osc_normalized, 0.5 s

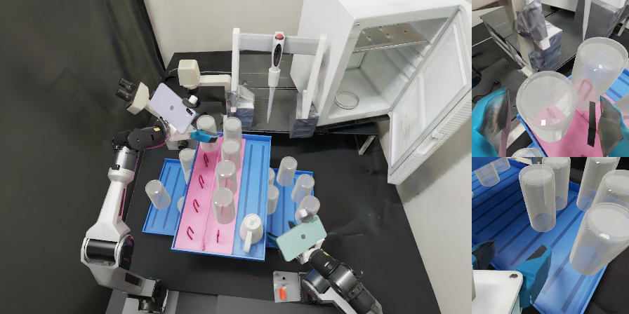R 174 -175 74, 71 34 -62, 43 -90 0, 80. L 473 66 300, 56 -59 -58, -74 -67 -4, 72. Camera -124 -20 993, 56 -1 -83, -4 -100 -1

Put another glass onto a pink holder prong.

[0.000, 0.000, 0.000, 0.000, 0.000, 0.000, -0.38, -0.308, 0.293, 0.066, 0.019, 0.056, 0.085, -0.42]
